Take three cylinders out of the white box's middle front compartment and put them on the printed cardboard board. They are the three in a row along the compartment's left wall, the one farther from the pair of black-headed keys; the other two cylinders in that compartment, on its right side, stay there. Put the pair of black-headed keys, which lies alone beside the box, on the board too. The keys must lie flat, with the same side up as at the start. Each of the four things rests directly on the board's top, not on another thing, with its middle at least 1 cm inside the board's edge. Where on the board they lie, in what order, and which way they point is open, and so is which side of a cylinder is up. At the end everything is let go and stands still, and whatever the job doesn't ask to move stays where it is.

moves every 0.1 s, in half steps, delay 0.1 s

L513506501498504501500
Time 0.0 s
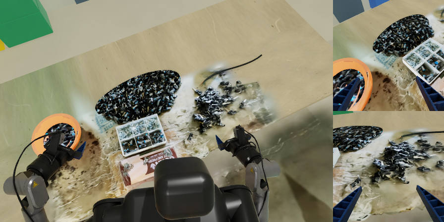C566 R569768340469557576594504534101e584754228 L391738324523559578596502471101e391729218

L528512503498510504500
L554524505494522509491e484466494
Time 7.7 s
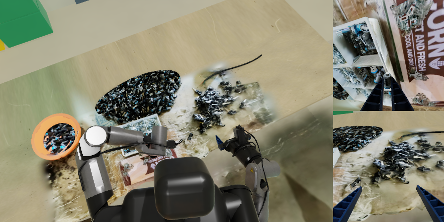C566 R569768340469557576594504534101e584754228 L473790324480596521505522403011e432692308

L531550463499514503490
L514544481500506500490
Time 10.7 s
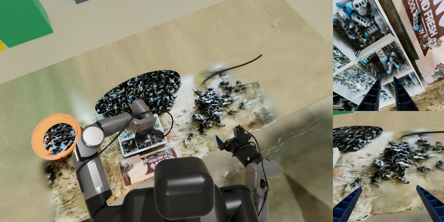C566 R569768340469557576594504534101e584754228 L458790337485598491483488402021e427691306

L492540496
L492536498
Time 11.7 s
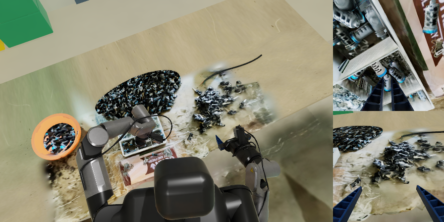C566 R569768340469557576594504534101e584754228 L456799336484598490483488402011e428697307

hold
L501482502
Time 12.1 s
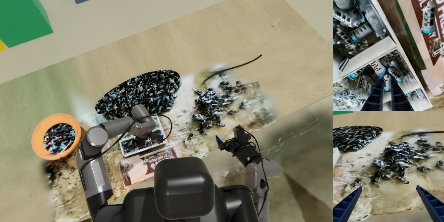C566 R569768340469557576594504534101e584754228 L456798336484598490483487402011e427696307

L513430501
L508446490
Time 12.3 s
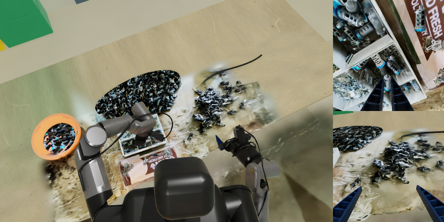C566 R569768340469557576594504534101e584754228 L457790336484598490484487402011e427692306

L503472476
L500490481
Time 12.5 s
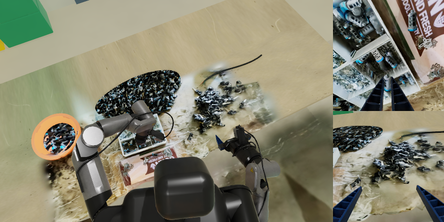C566 R569768340469557576594504534101e584754228 L458787335484598490484487402011e426689306

L501494497
L499498503
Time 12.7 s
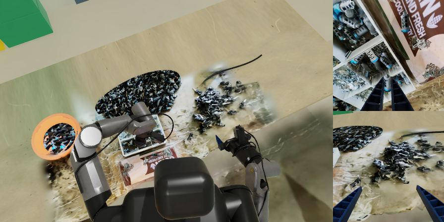C566 R569768340469557576594504534101e584754228 L458787333484598490483487402011e425688306

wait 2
L497498485500496500490
L494500468500492500490
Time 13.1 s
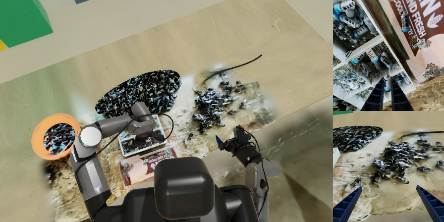C566 R569768340469557576594504534101e584754228 L458786332485598490485487402011e424688305

L488508438500478500490
L486514416501466502490
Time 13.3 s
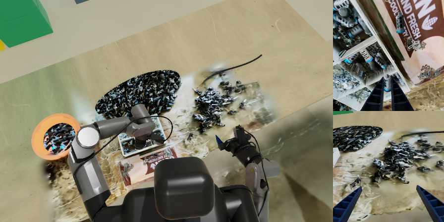C566 R569768340469557576594504534101e584754228 L457787327485598489493488401011e421687304

L483534413500466500490
L484550422500468500490
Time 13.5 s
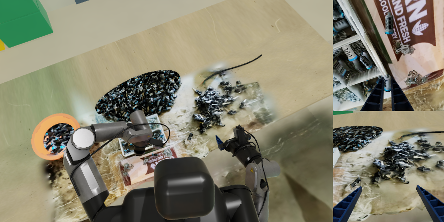C566 R569768340469557576594504534101e584754228 L456789320486598488503488401011e418687303

L489550450498478501490
L495544474497490499490e485546495
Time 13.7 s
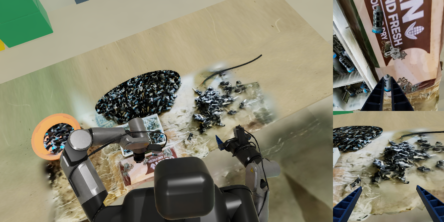C566 R569768340469557576594504534101e584754228 L454795312488598486515488402011e415690302

L500530493e488542496
L501520494
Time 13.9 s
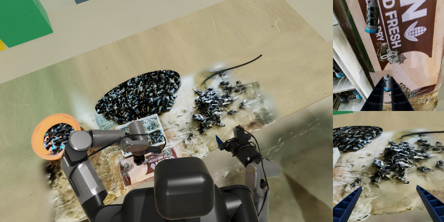C566 R569768340469557576594504534101e584754228 L454798311488598486516488402011e415692301

L501508502500500500515
L503504501500500500515
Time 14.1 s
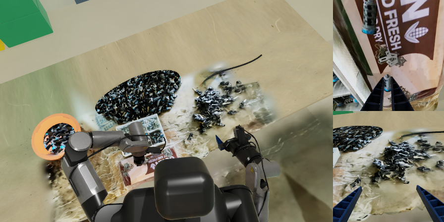C566 R569768340469557576594504534101e584754228 L454799311488598486517488402012e414695301

L503502501500500500513
hold
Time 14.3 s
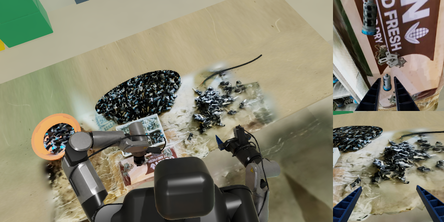C566 R569768340469557576594504534101e584754228 L454799311488598486517488402024e414695301

hold
hold
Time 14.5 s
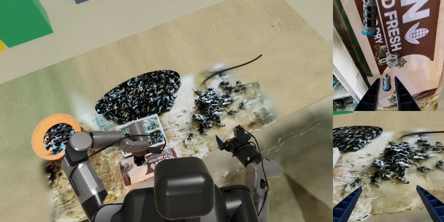C566 R569768340469557576594504534101e584754228 L454799311488598486517488402025e414695301

L501488502
L503474505
L507454522501490494500
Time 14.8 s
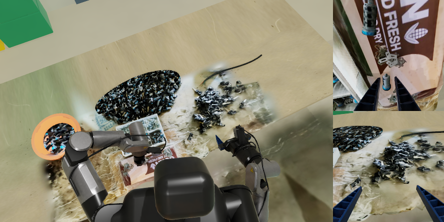C566 R569768340469557576594504534101e584754228 L454797311488598485517487402025e414693301

L510444537499480491500
L511452567500468488493
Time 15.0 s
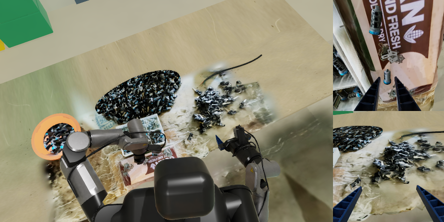C566 R569768340469557576594504534101e584754228 L455794313491598484521486403025e413692301

L515464586500460486493
L512480583500464486495
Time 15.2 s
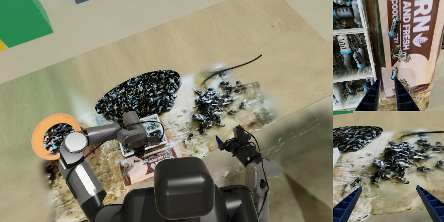C566 R569768340469557576594504534101e584754228 L457789320498599483532485407021e413691300

L513492571500472488500
L509500547498482494500
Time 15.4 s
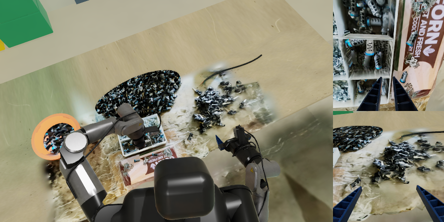C566 R569768340469557576594504534101e584754228 L458787331506598484544483412018e414692301

L506500532499490496500
L503500512
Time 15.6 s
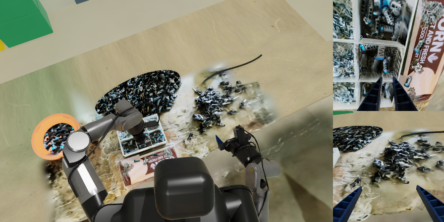C566 R569768340469557576594504534101e584754228 L458787333507598484547482414018e415693302

hold
hold
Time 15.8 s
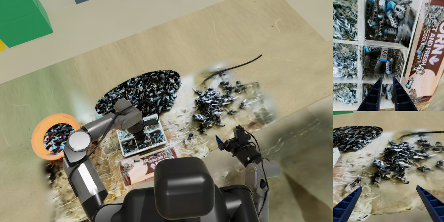C566 R569768340469557576594504534101e584754228 L459787335508598484548482414018e415693302

hold
L504514495497500502500
L504530495494500506500
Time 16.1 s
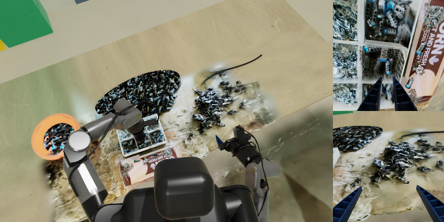C566 R569768340469557576594504534101e584754228 L459788334508598484548482414018e416694302

L502540492496500508500
L499540491497498507500
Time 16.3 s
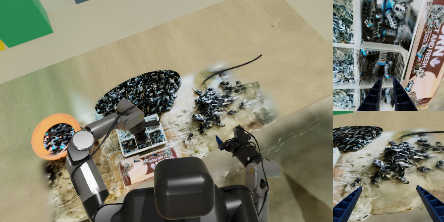C566 R569768340469557576594504534101e584754228 L459792334505598482549481415018e419696303

L500536493
L499532496
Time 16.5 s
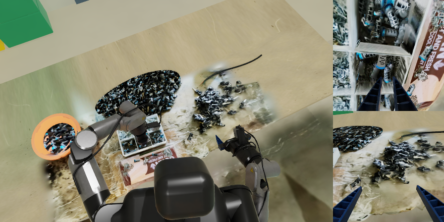C566 R569768340469557576594504534101e584754228 L460796333504598481549481415018e420698304

L498524497
L498518497
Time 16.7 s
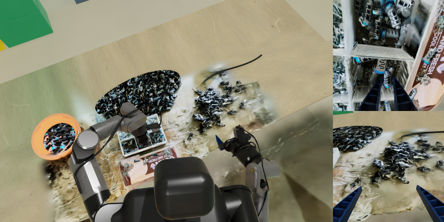C566 R569768340469557576594504534101e584754228 L460798332504598481549481415018e420700304

L499510498500500500482
L500504500500500500482
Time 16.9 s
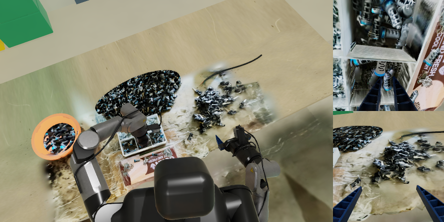C566 R569768340469557576594504534101e584754228 L460799332504598481549481415011e420700304

L498502501502500499490
L498502501502500499490
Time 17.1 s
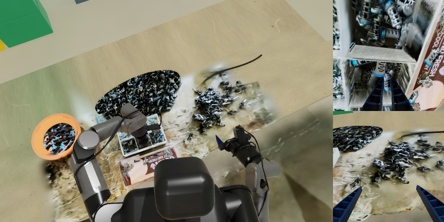C566 R569768340469557576594504534101e584754228 L460799332504598481549481415011e420700304

L498502501500500500490e504492502
Le507492503
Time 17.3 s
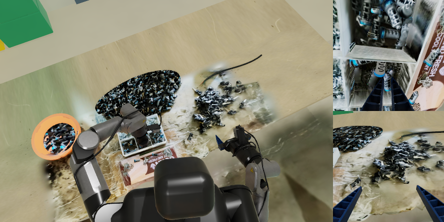C566 R569768340469557576594504534101e584754228 L460799332505598481549481415011e420700304

L498484504
L497466507
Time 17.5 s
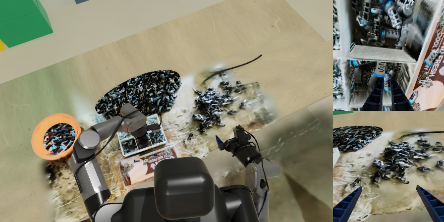C566 R569768340469557576594504534101e584754228 L460799332504598481549481415011e420699304

L497442509
L497428509
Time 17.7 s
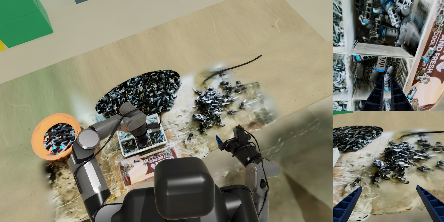C566 R569768340469557576594504534101e584754228 L459795333504598480550481415011e420697304

L497448495
L497472478
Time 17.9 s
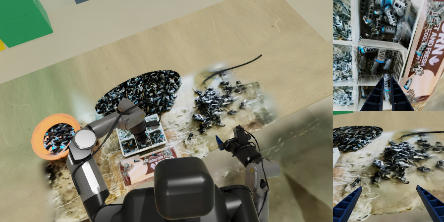C566 R569768340469557576594504534101e584754228 L459787333504598481550481415011e418693303

L497490481
L497496495
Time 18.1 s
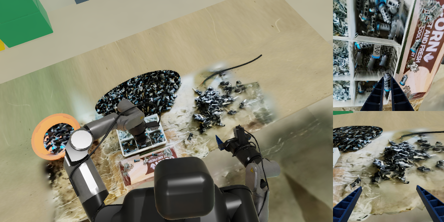C566 R569768340469557576594504534101e584754228 L459787330505598480549481415011e417691303

hold
hold
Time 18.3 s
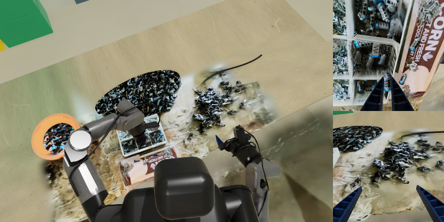C566 R569768340469557576594504534101e584754228 L459786330505598480549481415011e416691302

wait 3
L498500487
L496500472
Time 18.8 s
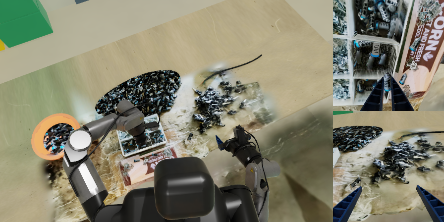C566 R569768340469557576594504534101e584754228 L459786329505598481550481415011e416691302

L495502441
L492504419
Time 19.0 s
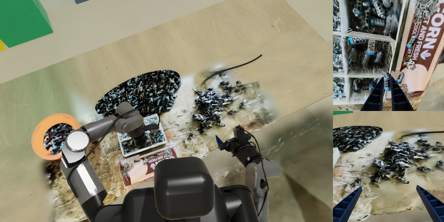C566 R569768340469557576594504534101e584754228 L458786326505598481550481415011e414690301

L490514397
L488524391
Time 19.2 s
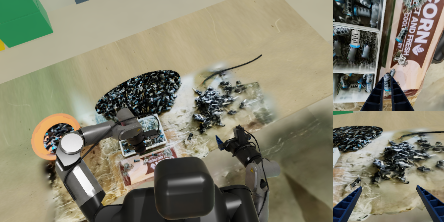C566 R569768340469557576594504534101e584754228 L458787317505598481550482415011e409688298

L491538403
L493548423
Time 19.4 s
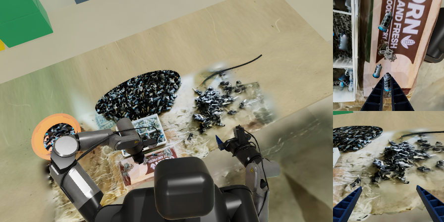C566 R569768340469557576594504534101e584754228 L456791304505598482550482415011e405688295

L495544456e485542491
L497536478e488544493
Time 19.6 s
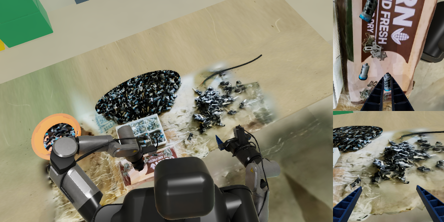C566 R569768340469557576594504534101e584754228 L456795300504598482549482415011e404690294

L501524494
L501516497
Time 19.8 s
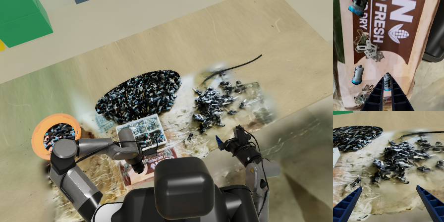C566 R569768340469557576594504534101e584754228 L455799299504598481549481415011e403694294

L503508501500500500515
L502504499500500500515
